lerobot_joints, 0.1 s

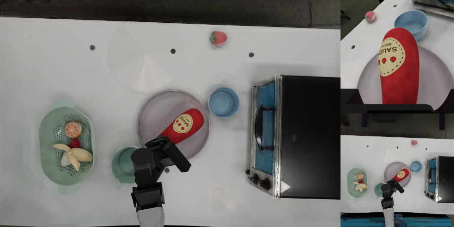R joints 11 103 63 -11 34 56, 438 23 96, 62 -44 -65, -73 -62 -28, 44. Camera 516 27 1046, 2 -2 -100, 2 -100 2
{"j1.pos": 11.3, "j2.pos": 103.2, "j3.pos": 63.0, "j4.pos": -11.3, "j5.pos": 33.6, "j6.pos": 56.2, "grip.pos": 59}

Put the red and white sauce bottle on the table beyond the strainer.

{"j1.pos": 11.4, "j2.pos": 104.0, "j3.pos": 68.1, "j4.pos": -12.4, "j5.pos": 27.3, "j6.pos": 48.5, "grip.pos": 0}
